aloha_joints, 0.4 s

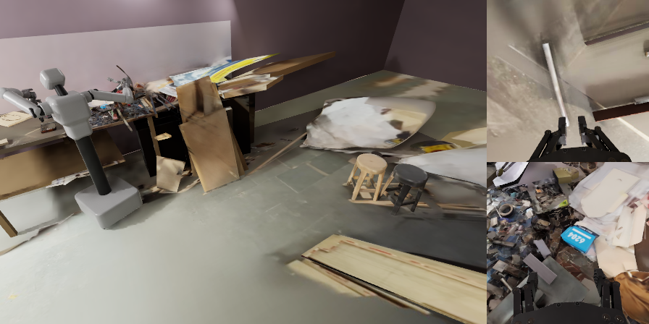R joints -46 61 65 -87 35 29 71, 359 -543 144, 72 40 -57, 48 -88 -1, 72. L joints -114 16 131 -72 -39 12 -69, 498 112 42, 0 1 -100, -87 49 0, 16. Camera -2399 723 1097, 49 -66 -57, -80 -60 0
[-1.990, 0.271, 2.280, -1.249, -0.679, 0.202, -1.205, 0.23, -0.800, 1.065, 1.133, -1.510, 0.612, 0.508, 1.247, 1.00]

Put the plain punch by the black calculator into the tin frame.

[-1.966, 0.245, 2.278, -1.176, -0.721, 0.283, -1.217, 0.24, -0.800, 1.065, 1.133, -1.510, 0.612, 0.508, 1.247, 1.00]
